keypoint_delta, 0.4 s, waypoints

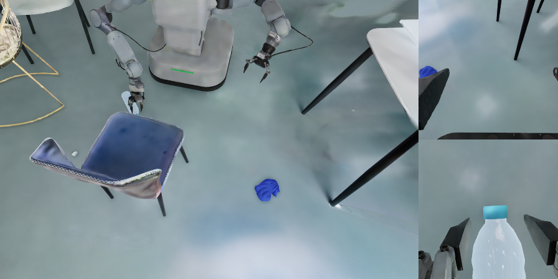R -407 1545 1116, -5 90 -44, -84 -28 -47, 59. L 283 1080 1018, -46 57 -68, -83 0 56, 101. Camera 1610, 5 86 51, 100 -6 0

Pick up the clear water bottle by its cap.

R498533484485496495513507511
